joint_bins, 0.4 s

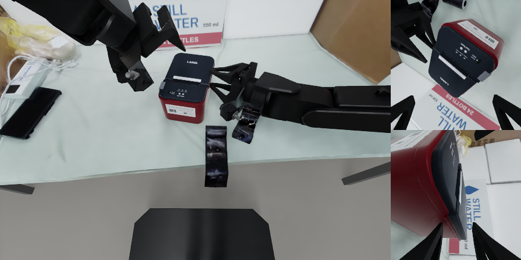R joints -64 43 100 -108 17 -13 13, 544 -20 96, 55 82 -16, 21 5 98, 38. L joints 99 -44 -99 117 -2 -50 -4, 522 95 164, 33 -49 -81, -19 80 -56, 99. Torso joints 140. Base. Camera 216 24 408, 50 1 -87, 0 -100 0

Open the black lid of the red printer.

117 129 119 127 57 149 110 64 128 128 128 128 128 128 128 253 128 128 128 128
